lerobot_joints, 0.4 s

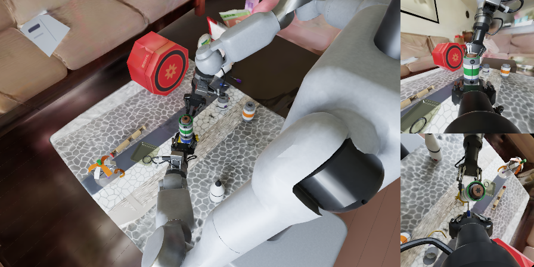R joints 5 55 -71 83 -5 -14 -46, 497 -75 124, 16 23 -96, 80 53 26, 12. L joints 37 -55 44 -68 -39 -26 14, 461 -16 104, 49 -83 -26, -86 -51 0, 56. Camera 28 449 992, 36 -46 -82, -79 -62 0
{"right_j1.pos": 5.5, "right_j2.pos": 54.7, "right_j3.pos": -70.7, "right_j4.pos": 82.8, "right_j5.pos": -5.2, "right_j6.pos": -13.6, "right_j7.pos": -46.0, "right_grip.pos": 14, "left_j1.pos": 36.8, "left_j2.pos": -55.1, "left_j3.pos": 44.2, "left_j4.pos": -68.2, "left_j5.pos": -39.4, "left_j6.pos": -26.3, "left_j7.pos": 13.8, "left_grip.pos": 64}

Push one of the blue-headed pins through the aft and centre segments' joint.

{"right_j1.pos": 4.8, "right_j2.pos": 55.5, "right_j3.pos": -70.5, "right_j4.pos": 84.6, "right_j5.pos": -5.0, "right_j6.pos": -15.0, "right_j7.pos": -45.8, "right_grip.pos": 0, "left_j1.pos": 36.7, "left_j2.pos": -55.5, "left_j3.pos": 44.1, "left_j4.pos": -68.4, "left_j5.pos": -39.4, "left_j6.pos": -26.6, "left_j7.pos": 13.8, "left_grip.pos": 17}
